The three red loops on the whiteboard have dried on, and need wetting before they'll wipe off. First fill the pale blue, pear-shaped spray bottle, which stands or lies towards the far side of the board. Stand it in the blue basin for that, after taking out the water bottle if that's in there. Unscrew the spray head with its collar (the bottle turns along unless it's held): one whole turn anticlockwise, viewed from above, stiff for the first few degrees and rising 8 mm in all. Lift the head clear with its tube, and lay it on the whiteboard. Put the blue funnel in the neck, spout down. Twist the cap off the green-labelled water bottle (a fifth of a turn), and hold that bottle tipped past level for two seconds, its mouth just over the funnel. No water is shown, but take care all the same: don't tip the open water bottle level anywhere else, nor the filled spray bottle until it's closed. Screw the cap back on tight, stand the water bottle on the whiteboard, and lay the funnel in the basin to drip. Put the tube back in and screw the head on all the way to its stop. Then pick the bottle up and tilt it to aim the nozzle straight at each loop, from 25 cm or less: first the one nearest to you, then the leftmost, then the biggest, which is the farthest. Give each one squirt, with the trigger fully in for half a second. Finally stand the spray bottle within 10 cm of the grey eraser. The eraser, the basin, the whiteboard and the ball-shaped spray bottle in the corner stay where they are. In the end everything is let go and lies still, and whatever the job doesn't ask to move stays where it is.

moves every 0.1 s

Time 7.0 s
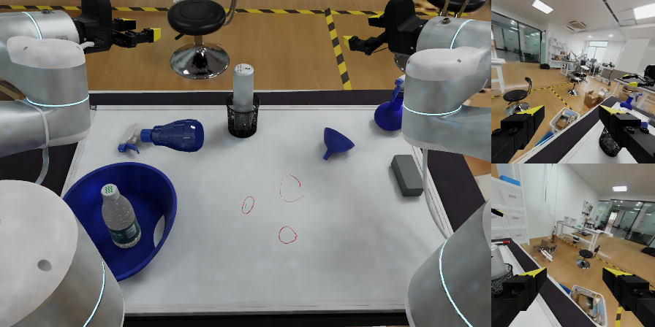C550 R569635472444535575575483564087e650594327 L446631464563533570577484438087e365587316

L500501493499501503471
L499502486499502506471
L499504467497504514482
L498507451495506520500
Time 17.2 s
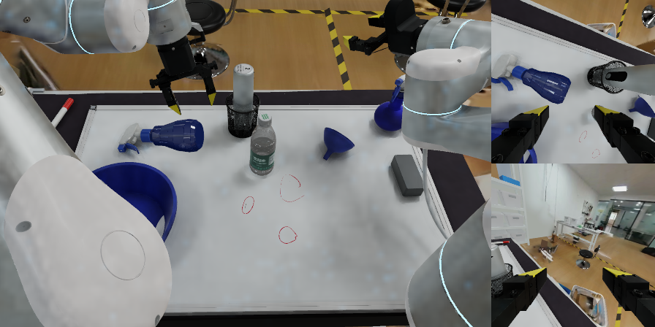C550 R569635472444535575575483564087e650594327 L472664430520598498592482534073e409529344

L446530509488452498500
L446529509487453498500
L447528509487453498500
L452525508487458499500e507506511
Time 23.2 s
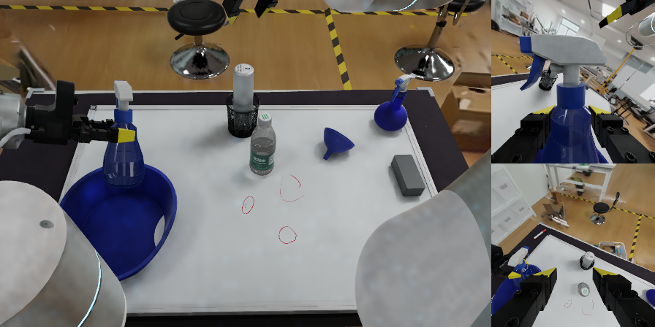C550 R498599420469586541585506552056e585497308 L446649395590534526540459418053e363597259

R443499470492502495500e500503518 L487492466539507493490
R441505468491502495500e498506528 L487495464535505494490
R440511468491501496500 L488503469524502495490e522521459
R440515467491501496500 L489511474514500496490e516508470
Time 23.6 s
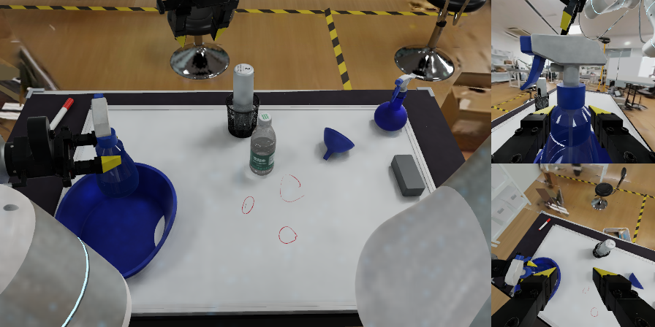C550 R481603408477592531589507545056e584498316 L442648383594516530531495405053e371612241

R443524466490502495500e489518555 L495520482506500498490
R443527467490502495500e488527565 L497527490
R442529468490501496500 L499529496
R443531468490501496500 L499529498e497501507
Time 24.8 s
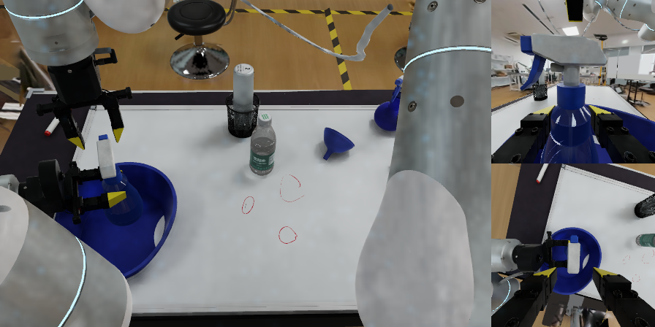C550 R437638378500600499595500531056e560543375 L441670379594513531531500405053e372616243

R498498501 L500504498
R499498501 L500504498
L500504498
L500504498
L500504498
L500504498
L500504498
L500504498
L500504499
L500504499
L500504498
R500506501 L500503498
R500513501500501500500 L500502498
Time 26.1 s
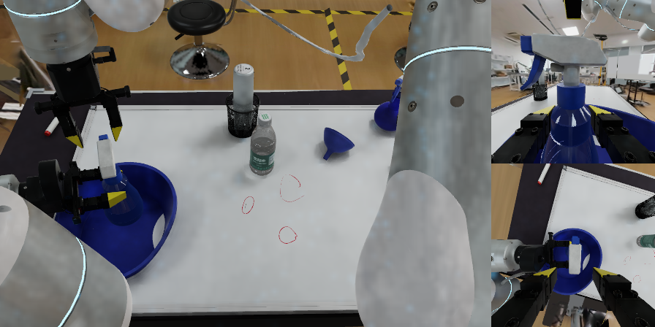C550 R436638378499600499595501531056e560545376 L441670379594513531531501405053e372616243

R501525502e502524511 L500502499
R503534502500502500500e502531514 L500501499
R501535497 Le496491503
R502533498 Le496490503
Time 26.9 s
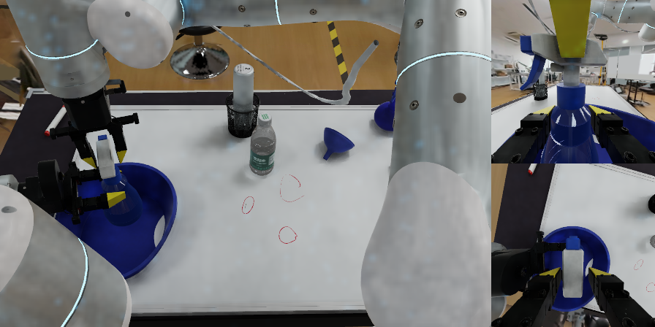C550 R437654379499600499595501530035e560559381 L441670379594513531531500405053e371613244

R501502500500501500460
R501501501500500500475
R501501500500500500475
R501501500500500500475
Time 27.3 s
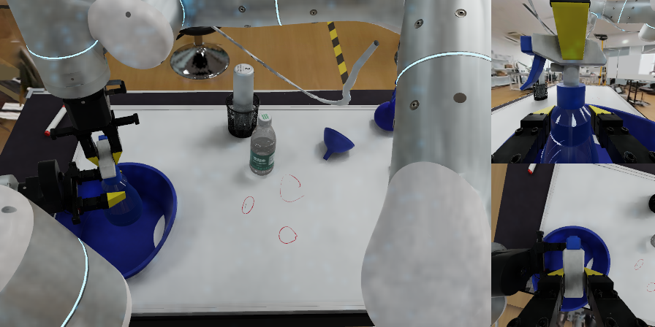C550 R437654379499600499596502529026e560559381 L441670379594513531531500405053e371613244

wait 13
R500500500500495499490 L501501499500501500490
R500500500500489499490 L501501499500502500490
R498500500500475500490 L500501499500504500490
R498500500500464501490e504519505 L499501499500506501490
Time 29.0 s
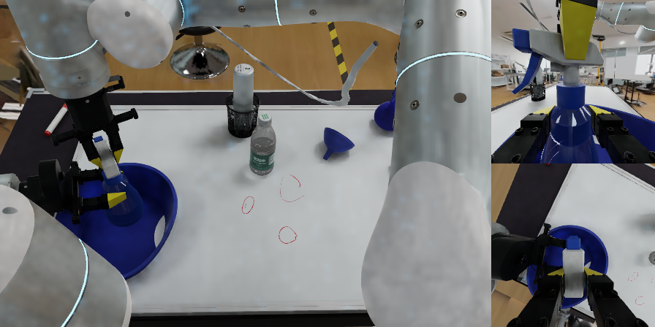C550 R437654378500600499583501555026e560560382 L441670378595513527527500404053e370613246

R498500500500456500490e504522506 L499501499500508501490e490490521
R497500499499450500490 L499501499500509501490e489490524
R497500500500449500490 L499502500499510501490
R499500500500450500490 L499501500500510500490
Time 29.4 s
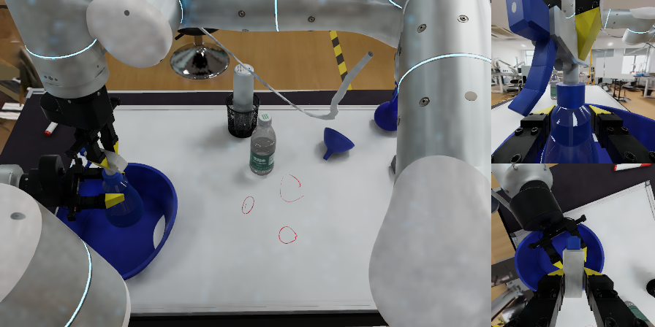C550 R436654378500600499522501597026e561565383 L441670377598513515515500401053e366609254

R499500500500449500490 L499501500500509500490
R499500501500449500490 L499501501500509500490
R500499500500449500490 L499501501500509501490
R500499501500449500490 L498501501500509501490
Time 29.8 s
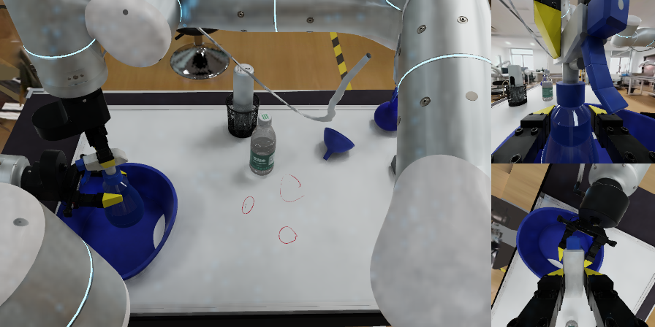C550 R436653377501600499446501584026e561566383 L442670377599513502502500400053e363608263

R500500501500449500490 L498501500500509501490
R500500501500450500490 L498501501500510501490
R501499501500450500490 L498501501501510501490
R501499502500449500490 L499501501501509500490
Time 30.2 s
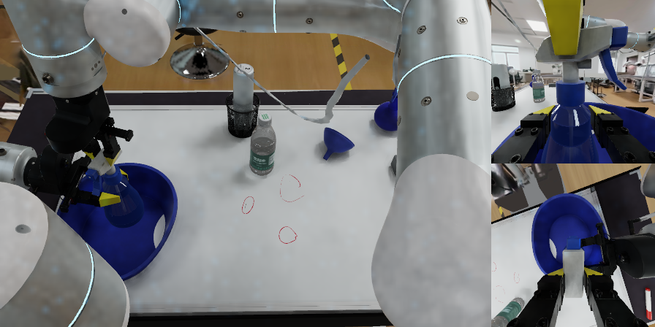C550 R437653377501600500402501520026e561566383 L441670376599513489489500401053e361607273

R501500502500449500490 L499501501500509500490
R501500502500449501490 L498501501500509501490
R501500503500449501490 L498501501500509501490
R501500502501449500490e501506501 L499501501500509501490
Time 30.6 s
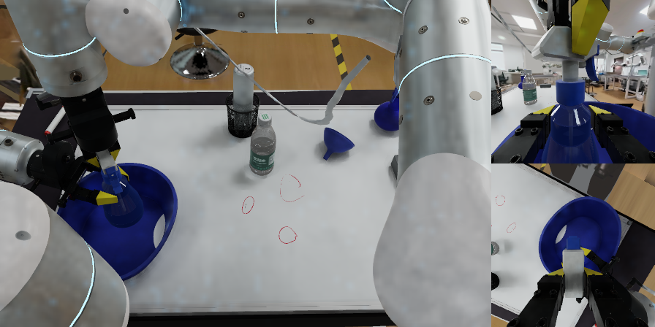C550 R437653377500600501417500444026e561567384 L441670376596513477476500403053e361606282

R501499502501449500490e501506501 L499501500500510500490
R501500502500449500490 L499501500500510500490
R501500503500449500490 L499501501500509501490
R500500503500449500490 L499501501500509501490
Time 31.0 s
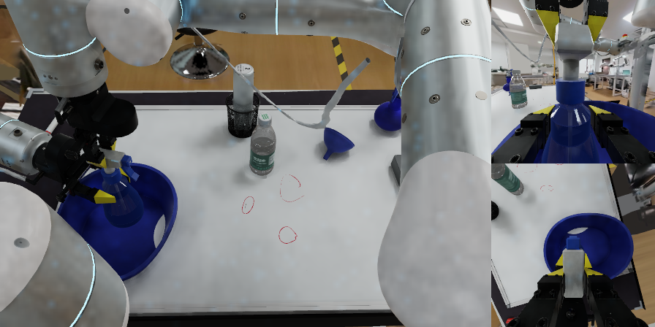C550 R437652378499600501483501402026e562568384 L441670375592513464464500407053e361605291

R500499503500450500490 L499501500500509501490
R500499503501450500490 L499501500500509500490
R500500503501449500490 L499501500500510500490
R499500503500449500490 L499501500500510501490
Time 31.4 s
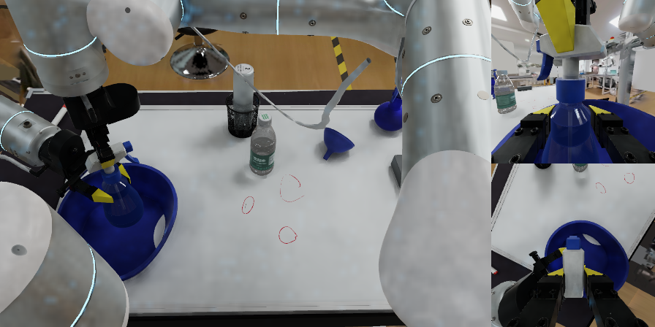C550 R437652378499600500558501419026e562568384 L441670375587513452452500412053e362604301

R499500503500455500490 L499501501500508501490
R499499503500461500490 L499501501500507501490
R499500502501473500490 L499501500499505500490
R499500501501484500490 L500501500499504500490
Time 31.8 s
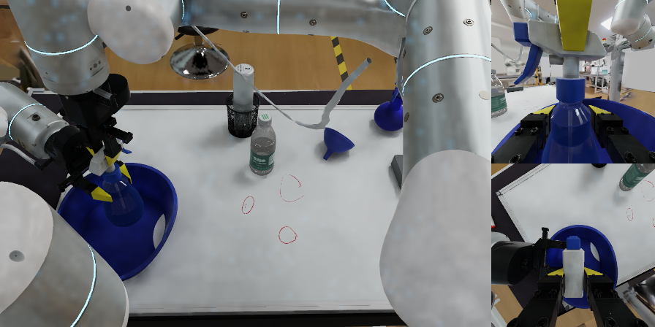C550 R437652379498600500590501456026e562568384 L440670375582513445444500417053e363603307

R499499500500493500490
R499497500
R499492500
R499486500
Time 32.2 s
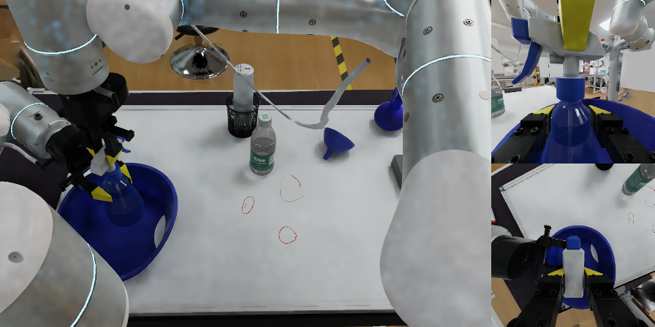C550 R438651379499600500592501460026e562569384 L441670375581513443443500418053e364603309

R498475500
R498467501
R497459501
R496454501
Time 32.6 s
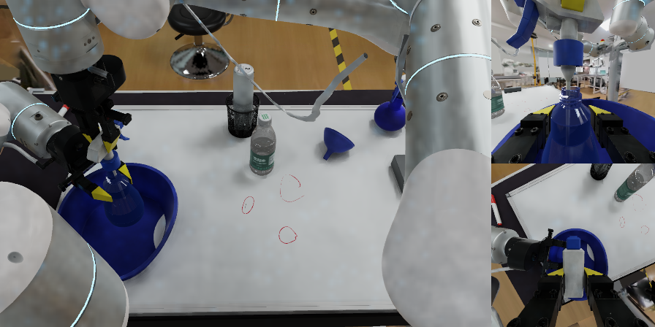C550 R439640379501600500592499460026e563568384 L441670374581513443443500418053e364603309

R494450501
R494450501
R494454501 L499501500500500501516
R494459500e491507502 L499501500500500501516
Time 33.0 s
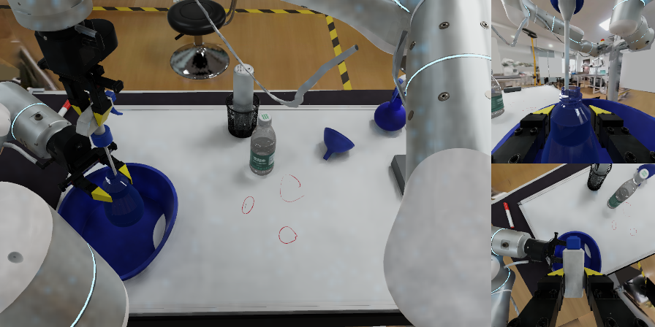C550 R439624379501600500591500460026e562568384 L441671374581513443443499418059e363603309

R494471499e492508502 L499494501501499500514
R493479498 L500487502
R497490499 L500471502501497500500
R497495499 L500458502500496500500
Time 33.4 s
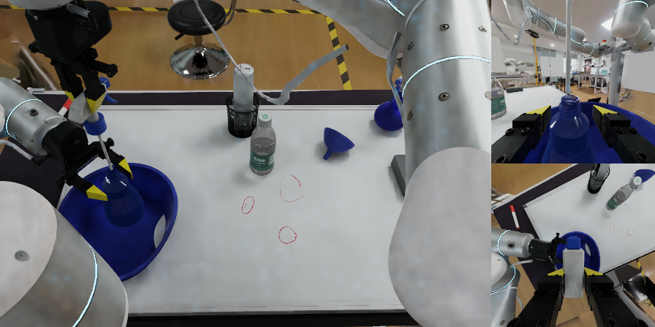C550 R438618379499600500591501460026e560570384 L440665374583514445445498416067e362599305

R498497499 L500445502501494499500
R498497499 L501440502502493499500
R498497499 L501437500502492499500e494467468
R498497499 L501436500502492499500
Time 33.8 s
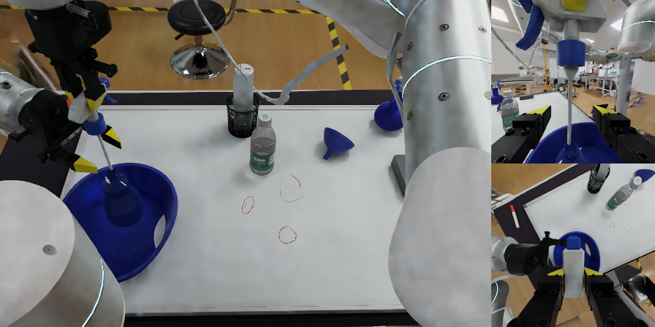C550 R438618379499600500591501460026e560570384 L439643376588514455455498411067e360589295

R498497499 L502443498501494499500
R498497499 L503448498502496499500
R499498500 L504463498
L503475499
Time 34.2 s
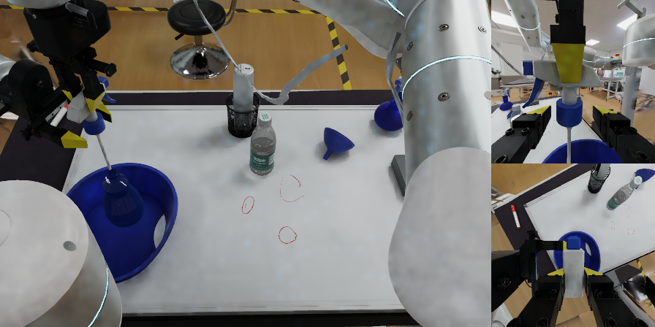C550 R437618379499600500592501460026e560570384 L440627375591514460460499408067e360581287

L503487499501500499460
L502493500500500499460
L501496500500499500460
L501497500500500500465
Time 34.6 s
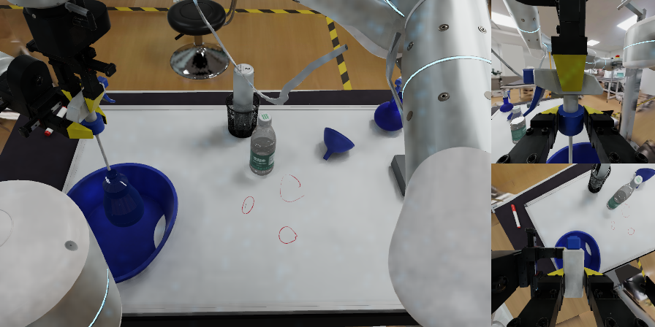C550 R437617379499600500592501460026e560570384 L440625375591514460460500408036e360580286

L501497500501500500465
L500497500501500500465
L500497500
L501497500
L501497500
L501497500
L501497500
L501497500
L500497500
L500497500
L500498499
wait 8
R500500500500500500525
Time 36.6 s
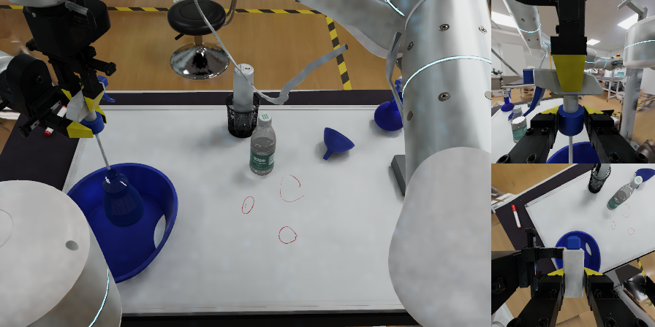C550 R437617379498600500592501460027e560570384 L440625375591514461460500408036e360580286

R500500500500500500525
R500500499500500500521
hold
hold
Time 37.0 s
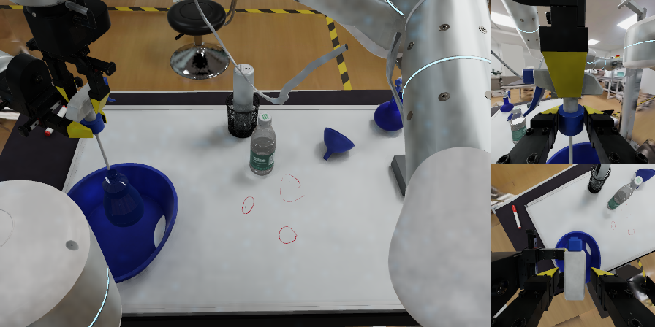C550 R437617379498600500591501460049e560570384 L440625375591514461460500408036e360580286

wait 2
R500496499
R500492499
R499481500
R498472500
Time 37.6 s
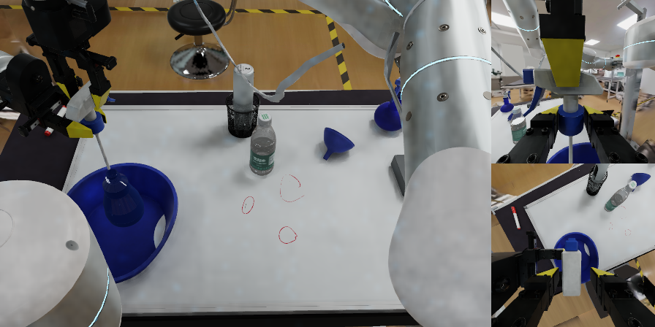C550 R438613379500600500591500460049e559570385 L440624375591514461460500408036e360580286

R501467502499505502500
R506468504498511502500
R520483510497524502500 L499503505500500503490
R530496515496535502500 L498507510500500507490
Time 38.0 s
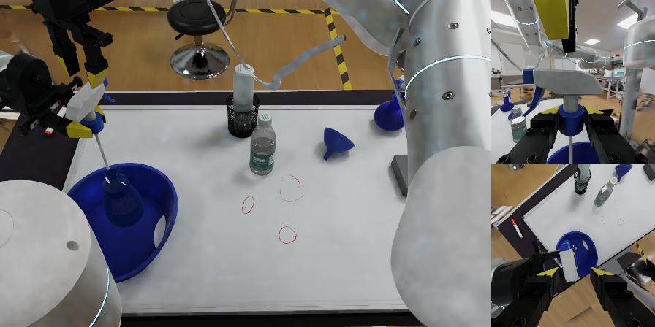C550 R442603380496600497578501437049e563568384 L440625376590516461460499408036e360578287

R545515523495544499500 L496514526502500517490
R551526523493549498500 L496519538503500524490
R554533523492550496500 L496522552505500531490
R555534522492549495500 L496527559505500534490
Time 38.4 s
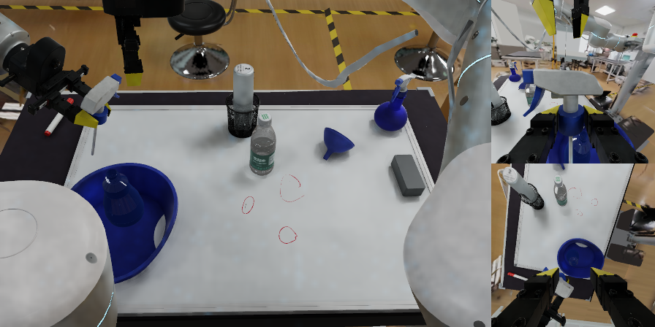C550 R459611389492599490517492402049e585561378 L437635392579549463464489407036e364566299

R552533521491549495500 L498531560506499535490
R552532520490549494500 L499535558507497535490
R551532520489549493500 L500540553507497535490
R550531520489549493500 L501543550507497534490
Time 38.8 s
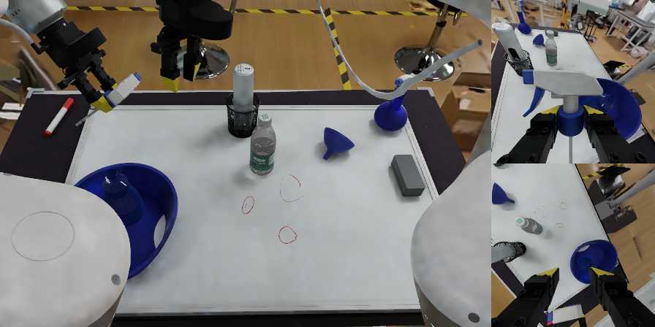C550 R477621397489598483447480418049e602558370 L434649415546585474478482404036e375550318

R549531520489549492500e533487475 L502548546508496534490
R550531520488549491500e529486476 L502552543510495534490e547472552
R551532520487548489484 L501556536510495533490
R550531520487548489484 L501561530510496533490
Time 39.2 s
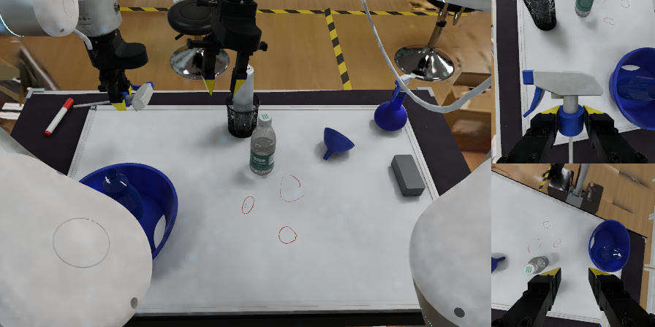C550 R494632404486596474405480478039e613554362 L433668434503600492496492400036e393541338

R549530522486548488491 L502559523508497528490
R549530522486547488500 L502554519507498523490
R549531524486547486500 L498543514505498515490
R550531523485547485500e500484490 L498534507502500509490
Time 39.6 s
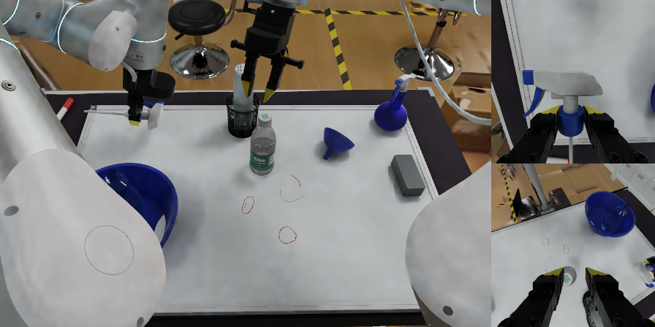C550 R511643412482592466412500547034e617550357 L434687441476597501501501400036e411542355

R549530523484547484500e495484494 L496527503501500504490
R551531523484546483500 L496524501
R551531524484545483500 L496521499
R551531524483545482500 L497519499e507509510
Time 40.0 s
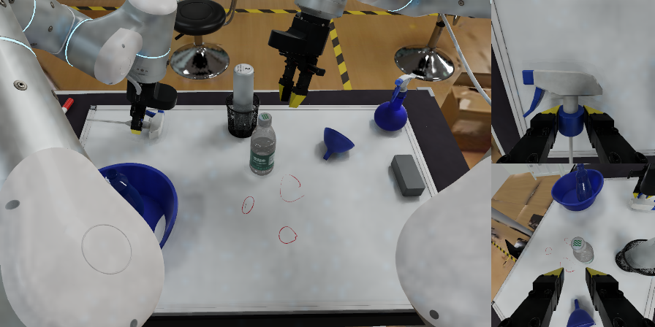C550 R529653421477588458464532588034e614546356 L433695442474597502501502400036e414546360

R551531523482544480500 L498514500e507506507
R550531523481543480500 L498510499
R550532524481542479500 L498505500
R553532524481542477500e471503520 L499502501
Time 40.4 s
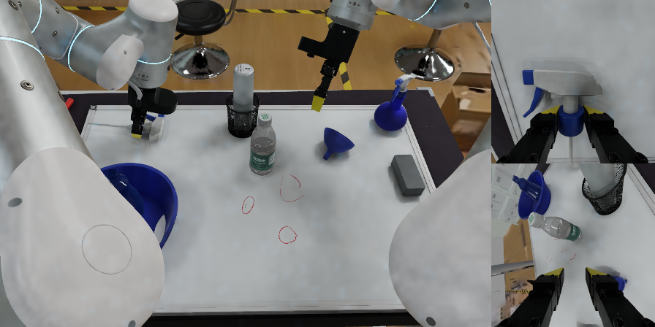C550 R546663429471582450533557575034e607546361 L433698442474596501501502400036e415547361

R548529522483537479500e472506520
R545527519485532480500
R532520513489521486500
R522513509494513491500
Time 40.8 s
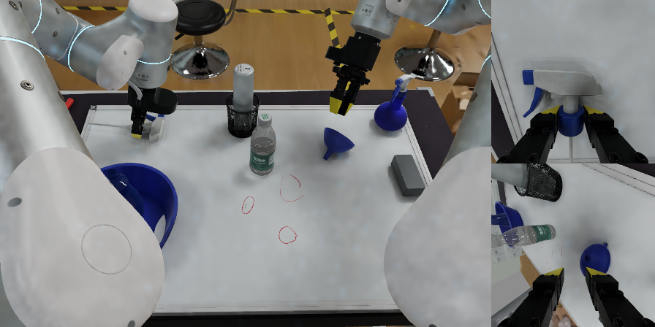C550 R560672435469579447570557543034e599549367 L433698442474596501501502400036e415547362

R511506506497506496500
R505503502
R500501502
hold
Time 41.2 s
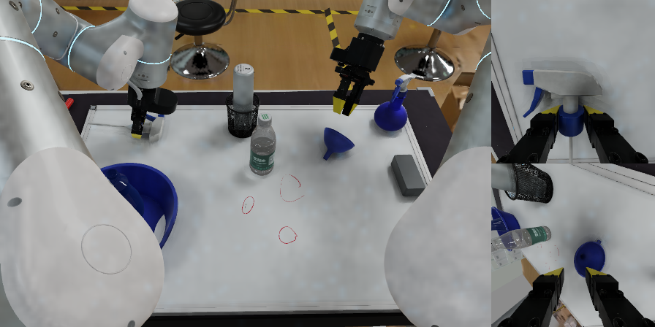C550 R562673436469578446573556540034e598550368 L433698442474596501501502400036e415547362

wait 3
L500500500500500500519
L500500500500500500519
L500500500500500500517
hold
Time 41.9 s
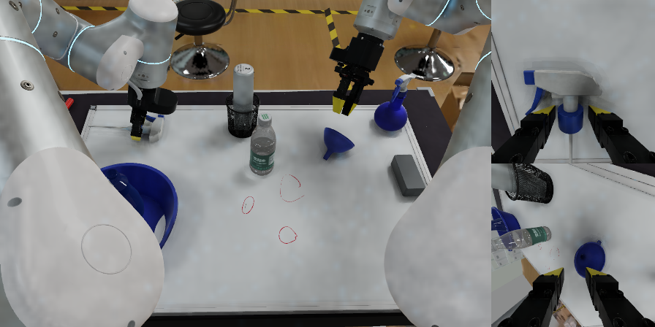C550 R562673436469578446573556540034e598550368 L433698442474596501501502400053e415547362

hold
hold
hold
R499505497
R497511494500499500500
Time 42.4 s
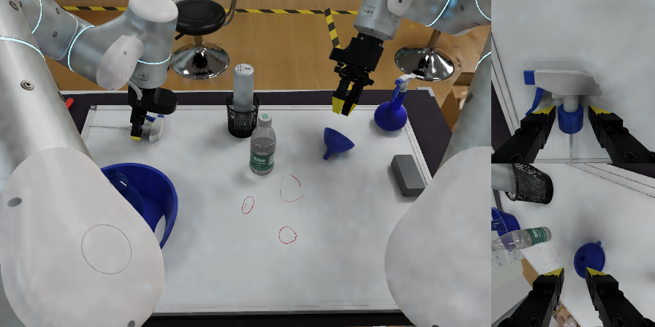C550 R561674436469579447573556540034e598550368 L433698442474596501501502400053e415547362

R494519487500498500500
R492524484
R492523482499498500500
R493520483
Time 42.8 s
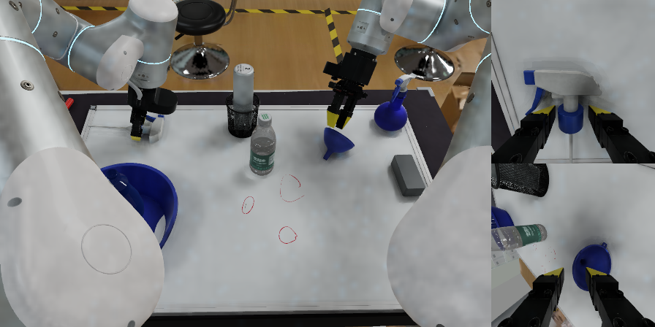C550 R559681432470579447572556542034e598552369 L433698442474596501501502400053e415547362

R495513488
R497508492
R500504496
R501502498
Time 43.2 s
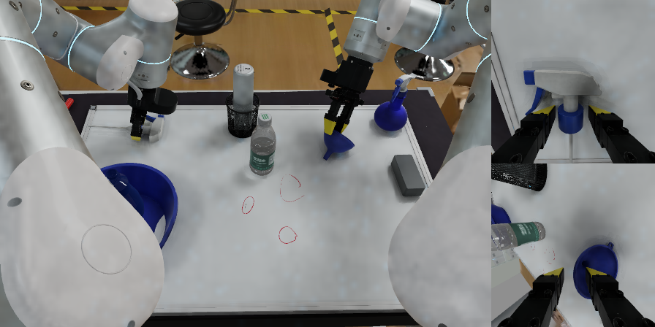C550 R557684429470579446571556542034e598552369 L433698442474596501501502400053e415547362

hold
hold
hold
R501501500500500499466
R500500500500500500466
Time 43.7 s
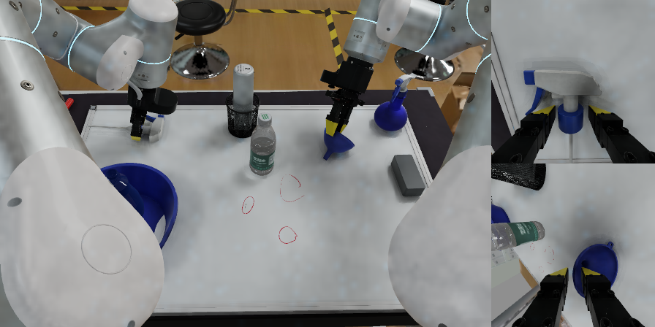C550 R558684429470579446572556542013e598552369 L433698442474596501501502400053e415547362

R500500500500500500479
R500500500500500500495
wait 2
R500496500 L501496499
R500492500 L502492499
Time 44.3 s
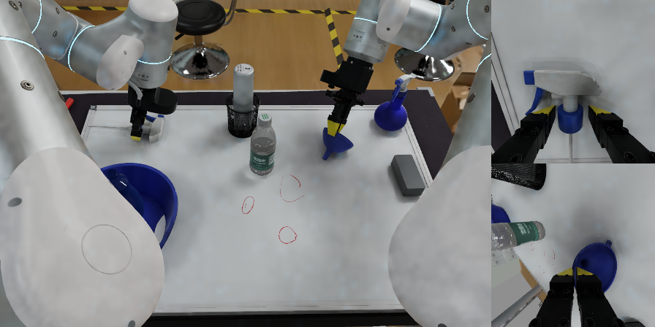C550 R557684429470579446572556542005e599551369 L433698442474596501501502400053e415547361

R500480501 L505481500
R500470501 L508473500
R499459502502498502496 L511464498501500496500
R497452502503496503496 L512459495501500492500
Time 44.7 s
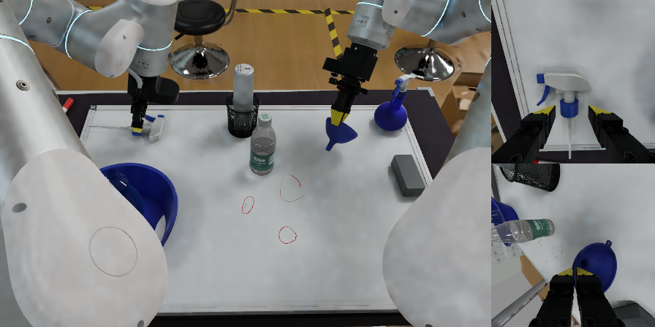C550 R558672428471578445570556543005e601546364 L436687441476597501501501400053e411542355

R489445499508491507496 L505461483501500483500
R483441496512485511496 L500464474501500476500
R470439489515479516496 L487474460500498471500
R460441485517475517496 L482481453500497468500
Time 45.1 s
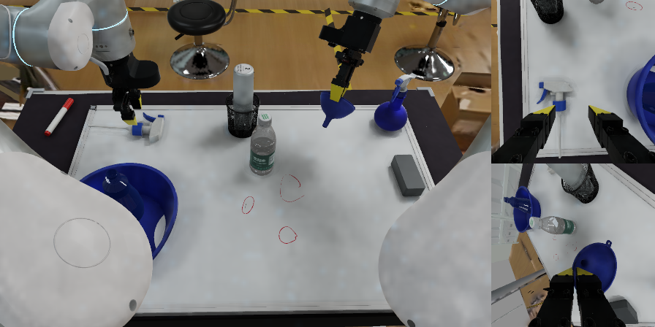C550 R551651426471583452548556568005e608536354 L436674432511599503499503400053e389544334

R449447478518473517496 L479488447499497466534
R442452474518472517496 L479491446499497466534
R438459470517472516496 L479493447499497466521
R436464468517472515496 L478494449499497466500
